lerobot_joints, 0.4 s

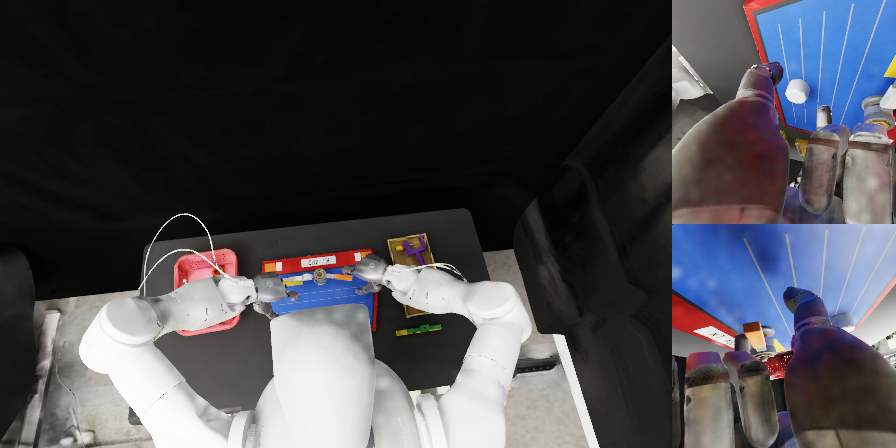R joints 81 -35 -32 74 -101 -29 6, 438 -89 48, 6 32 -94, -86 -46 -21, 57, tips -56 -61 199, -53 -130 199, -26 -77 96, -8 -80 90, 10 -87 79. L joints 116 -40 -64 97 -98 -22 15, 360 142 108, -13 -10 -99, 67 -75 -1, 57, tips -54 63 196, -52 129 197, -25 79 99, -6 81 93, 14 87 83. Camera 62 -8 1295, 43 -3 -90, -9 -100 -1
{"right_j1.pos": 80.8, "right_j2.pos": -35.5, "right_j3.pos": -31.8, "right_j4.pos": 74.5, "right_j5.pos": -101.2, "right_j6.pos": -29.3, "right_j7.pos": 5.7, "right_grip.pos": 59, "right_thumb_x.pos": -56.3, "right_thumb_y.pos": -61.0, "right_thumb_z.pos": 199.2, "right_index_x.pos": -53.3, "right_index_y.pos": -129.9, "right_index_z.pos": 199.0, "right_middle_x.pos": -26.5, "right_middle_y.pos": -77.1, "right_middle_z.pos": 95.6, "right_ring_x.pos": -8.4, "right_ring_y.pos": -80.3, "right_ring_z.pos": 90.4, "right_little_x.pos": 9.8, "right_little_y.pos": -86.6, "right_little_z.pos": 79.1, "left_j1.pos": 116.4, "left_j2.pos": -39.9, "left_j3.pos": -64.1, "left_j4.pos": 97.1, "left_j5.pos": -98.0, "left_j6.pos": -21.9, "left_j7.pos": 14.6, "left_grip.pos": 58, "left_thumb_x.pos": -53.5, "left_thumb_y.pos": 63.2, "left_thumb_z.pos": 196.4, "left_index_x.pos": -51.9, "left_index_y.pos": 128.9, "left_index_z.pos": 197.2, "left_middle_x.pos": -24.7, "left_middle_y.pos": 79.3, "left_middle_z.pos": 98.7, "left_ring_x.pos": -5.5, "left_ring_y.pos": 81.0, "left_ring_z.pos": 93.1, "left_little_x.pos": 13.8, "left_little_y.pos": 86.8, "left_little_z.pos": 83.5}

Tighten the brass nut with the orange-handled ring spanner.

{"right_j1.pos": 81.0, "right_j2.pos": -36.1, "right_j3.pos": -32.2, "right_j4.pos": 75.7, "right_j5.pos": -101.9, "right_j6.pos": -29.4, "right_j7.pos": 4.9, "right_grip.pos": 62, "right_thumb_x.pos": -56.2, "right_thumb_y.pos": -61.1, "right_thumb_z.pos": 199.2, "right_index_x.pos": -53.0, "right_index_y.pos": -129.3, "right_index_z.pos": 198.9, "right_middle_x.pos": -26.5, "right_middle_y.pos": -77.1, "right_middle_z.pos": 95.6, "right_ring_x.pos": -8.4, "right_ring_y.pos": -80.3, "right_ring_z.pos": 90.4, "right_little_x.pos": 9.8, "right_little_y.pos": -86.6, "right_little_z.pos": 79.1, "left_j1.pos": 116.4, "left_j2.pos": -39.9, "left_j3.pos": -64.1, "left_j4.pos": 97.1, "left_j5.pos": -98.0, "left_j6.pos": -21.9, "left_j7.pos": 14.6, "left_grip.pos": 60, "left_thumb_x.pos": -53.2, "left_thumb_y.pos": 64.0, "left_thumb_z.pos": 196.3, "left_index_x.pos": -51.8, "left_index_y.pos": 128.8, "left_index_z.pos": 197.2, "left_middle_x.pos": -24.7, "left_middle_y.pos": 79.3, "left_middle_z.pos": 98.7, "left_ring_x.pos": -5.5, "left_ring_y.pos": 81.0, "left_ring_z.pos": 93.1, "left_little_x.pos": 13.8, "left_little_y.pos": 86.8, "left_little_z.pos": 83.5}
